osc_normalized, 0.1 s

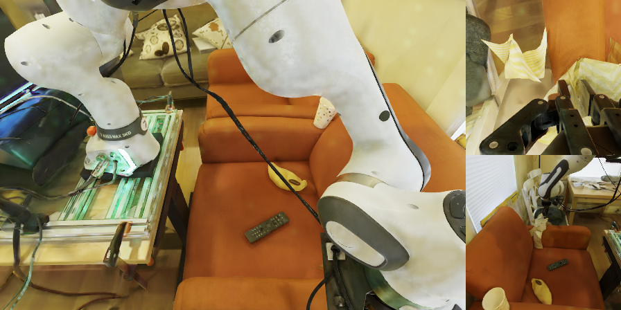R 542 -399 275, -2 0 -100, 16 99 0, 19. Camera 328 -497 827, -4 69 -72, 100 0 -6

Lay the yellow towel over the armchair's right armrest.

[-0.001, 0.000, 0.013, -0.007, 0.003, 0.005, -0.35]
